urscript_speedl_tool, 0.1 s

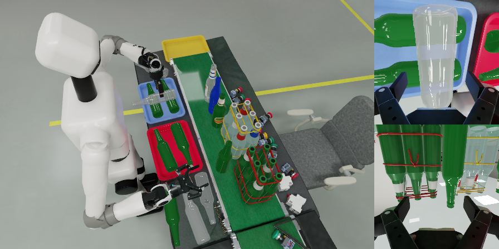R 75 985 384, 91 0 41, -41 0 91, 88. L -156 1086 928, 10 96 -25, 32 -27 -91, 88. Camera 1215, 0 84 55, 100 0 0

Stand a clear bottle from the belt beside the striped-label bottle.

speedl(in_tool([0.000, 0.000, 0.000, 0.00, 0.00, 0.00]), a=5) # right
rq_move(0) # right
speedl(in_tool([-0.001, -0.003, 0.098, 0.00, 0.00, 0.00]), a=5) # left
rq_move(1) # left
